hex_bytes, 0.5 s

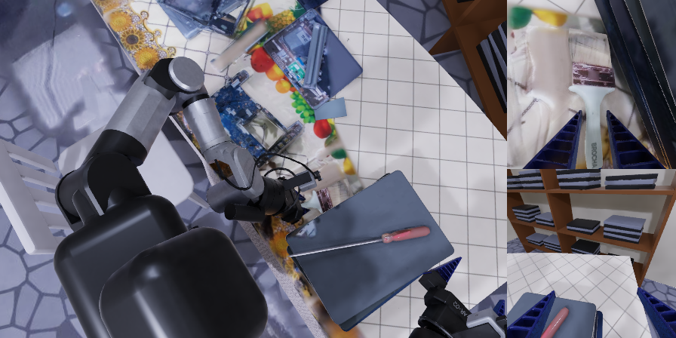R 427 705 -65, 71 26 65, 67 1 -74, 103. L 143 980 114, 68 73 -1, 29 -28 -92, 34. Camera 1012, 0 98 21, 100 0 0

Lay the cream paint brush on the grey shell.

8008008008008008000007D37F0835800800800AB1
